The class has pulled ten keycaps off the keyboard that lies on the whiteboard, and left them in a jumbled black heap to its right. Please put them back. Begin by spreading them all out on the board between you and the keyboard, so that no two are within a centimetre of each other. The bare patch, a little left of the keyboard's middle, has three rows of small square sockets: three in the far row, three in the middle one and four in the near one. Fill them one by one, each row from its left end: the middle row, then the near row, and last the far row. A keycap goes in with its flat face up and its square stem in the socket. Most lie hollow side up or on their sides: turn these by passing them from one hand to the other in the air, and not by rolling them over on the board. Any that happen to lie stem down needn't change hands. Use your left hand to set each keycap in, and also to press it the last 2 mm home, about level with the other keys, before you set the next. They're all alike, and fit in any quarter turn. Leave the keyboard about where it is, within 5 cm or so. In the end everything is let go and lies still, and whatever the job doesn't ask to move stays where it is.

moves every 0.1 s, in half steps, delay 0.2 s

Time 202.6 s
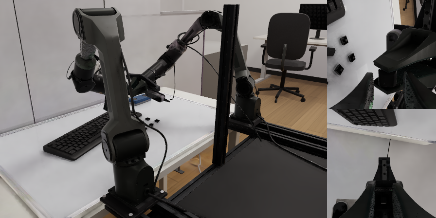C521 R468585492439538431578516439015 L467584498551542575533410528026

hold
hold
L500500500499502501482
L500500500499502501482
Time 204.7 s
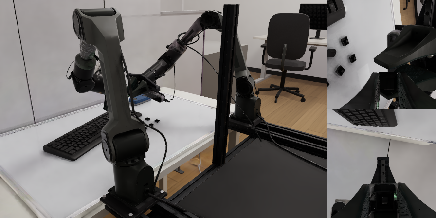C521 R467585492439538431578516439025 L467584498551543575534410528015

R520488517 L484488479
R521488512 L486490480
R521490510 L490490482
R521492510 L490490482
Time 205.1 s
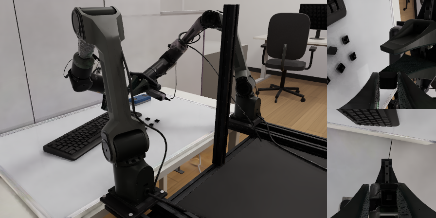C521 R468584495438538431577516439025 L466582496551543575534410528015

R520492511 L490490482
R518492507 L491492486
R514494503 L496496490
R513496498 L496498493
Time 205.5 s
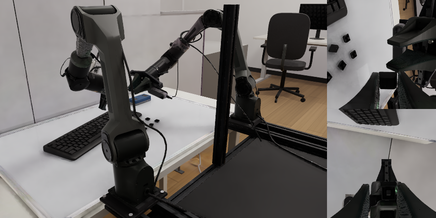C521 R470583497438538431577516439025 L464581494551542575534410528015

R510498498 L497498494
R510498498 L496498496
R510498498 L499498496
R508498500 L497498497
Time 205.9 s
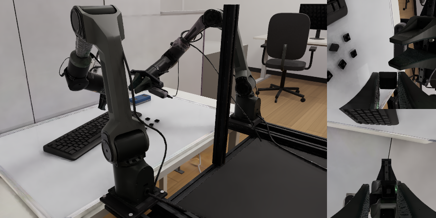C521 R471582498438538431578516439025 L464581493551542575534410528015

R506500500
hold
hold
hold
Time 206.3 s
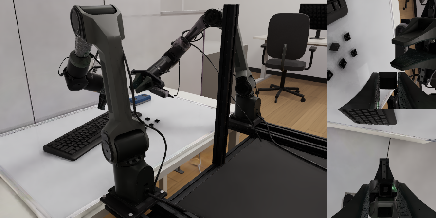C521 R472582498439538431578516439025 L464581493551543575534410528015

hold
R500500500500500500506 L483502489490498504490
R500500500500500500506 L467504479480494509490
R500500500529482534500 L456514482472490512490
R500500500558466564500 L448524494469486517490
R500500500581454589500 L446534504466484520490
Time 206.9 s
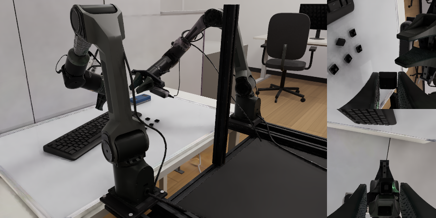C521 R472582498439538431578518440030 L462581490551548572535413534015

R500500500588450599500 L446538506465484522490
R500500500591448602500 L449538509465484522490
R499500501591448602500 L454542513464484520490
R503508506575468564500 L454546513462484519490
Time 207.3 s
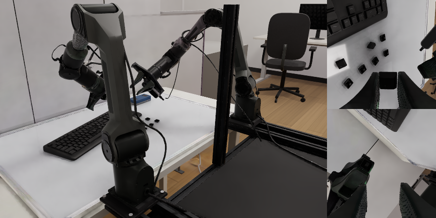C521 R471584499439538431568570478030 L454586488540565565540424552015

R510518510560490527500 L454548513462484519490
R514528514550510501500 L454546513464484520490
R514534517549514492500 L454546513466484520490
R516536518549514492500 L452544515466484520490
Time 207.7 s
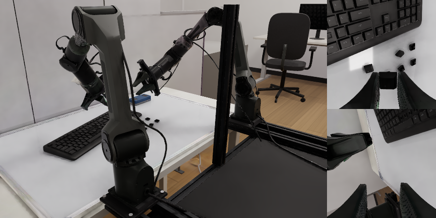C521 R472585502437544436542589519030 L447592488530581551542441569015

R517536520548516491500 L452542518466486520490
R519536521547516492500 L456542516466486520490
R517536522548514494500 L461544512465486519490
R517536522549514495500 L463546509463486518490
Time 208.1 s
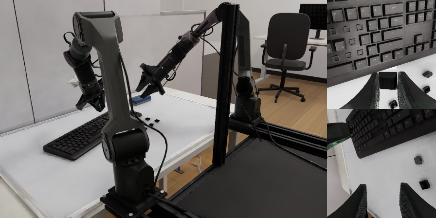C521 R475589505435561454548579538030 L439599488517592536542461582015

R519534524549512495500 L463546509463488518490
R519532527551512496500 L469548509465488519490
R519532527551510496500 L476550507465488519490
R519532527552508498500 L490542504473492516490
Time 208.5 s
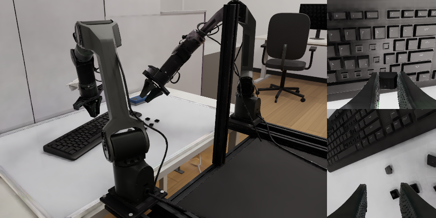C521 R479595508435572475554566553030 L432605487506599516538483591015

R519530527552506498500 L500532503482496510490
R519528529554504499500 L504522504492498506490
R519526529554504502500 L506516508497500506490
R516526529552502503500 L506516508
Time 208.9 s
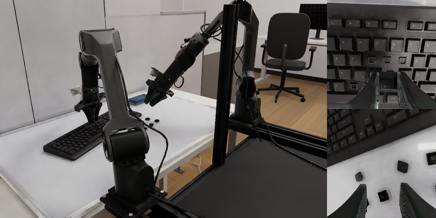C521 R484600512437578497557548567030 L431611486498600501535500594015

R513526527552498503500 L509516508500504503490
R510530524554494502500 L509518506
R510528521551494502500 L509520506
R506518517537496502500 L507520507
